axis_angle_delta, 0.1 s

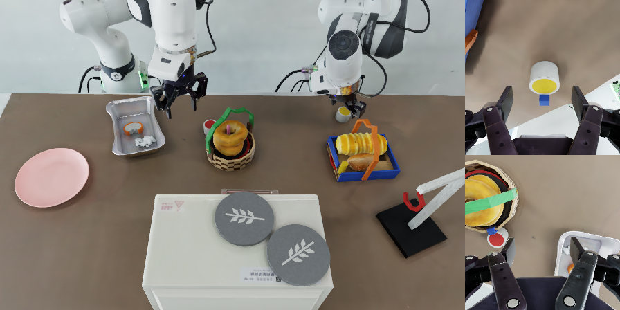R 403 -140 192, 3 -2 -100, 44 -90 3, 66. L 264 356 60, -27 31 -91, -76 -65 0, 73. Camera 1059 -40 887, -59 4 -80, 2 100 3

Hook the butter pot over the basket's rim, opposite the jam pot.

right position: -0.9 0.0 0.4; rotation: 0.81 0.53 0.24 1.0; gripper: 6.7
left position: -0.1 0.1 0.1; rotation: -0.59 -0.76 0.28 0.3; gripper: 7.2
